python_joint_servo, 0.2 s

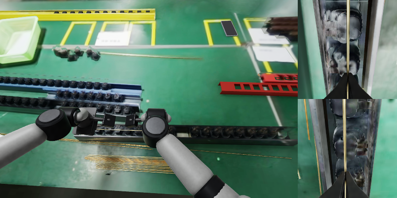R joints -36 25 -48 -88 -40 41 -81, 509 -116 77, 0 0 -100, 100 0 0, 1. L joints -50 29 -63 -81 -17 39 -66, 507 140 83, 1 1 -100, -100 0 -1, 1. Camera 307 -123 662, 51 7 -86, 5 -100 -5
right.servo_j([-0.629, 0.439, -0.845, -1.532, -0.701, 0.724, -1.406])
right.gripper.move(0.001)
left.servo_j([-0.866, 0.509, -1.093, -1.409, -0.301, 0.688, -1.160])
left.gripper.move(0.001)

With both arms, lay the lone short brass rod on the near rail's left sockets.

right.servo_j([-0.629, 0.439, -0.847, -1.534, -0.700, 0.727, -1.404])
right.gripper.move(0.016)
left.servo_j([-0.866, 0.509, -1.093, -1.408, -0.302, 0.688, -1.160])
left.gripper.move(0.015)
